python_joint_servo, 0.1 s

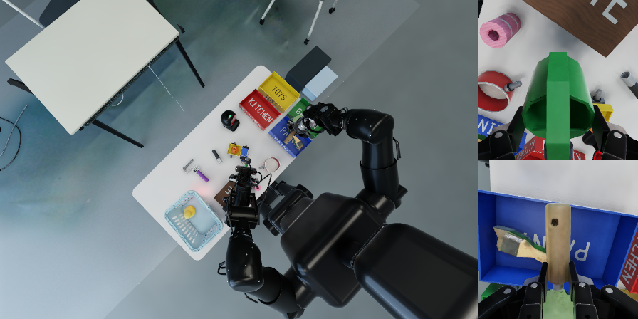R joints 109 -22 -80 84 67 11 -29, 339 -325 118, 0 0 -100, 99 14 0, 25. L joints -119 6 48 -88 45 -28 -7, 362 53 181, 13 -20 -97, 82 57 -1, 68. Camera 385 66 1047, 7 -7 -100, -71 -71 0
right.servo_j([1.910, -0.375, -1.394, 1.465, 1.167, 0.187, -0.499])
right.gripper.move(0.025)
left.servo_j([-2.080, 0.097, 0.835, -1.530, 0.793, -0.490, -0.120])
left.gripper.move(0.068)

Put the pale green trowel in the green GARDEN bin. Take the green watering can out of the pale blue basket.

right.servo_j([1.901, -0.409, -1.398, 1.453, 1.227, 0.164, -0.516])
right.gripper.move(0.000)
left.servo_j([-2.007, 0.036, 0.780, -1.480, 0.806, -0.483, -0.071])
left.gripper.move(0.028)
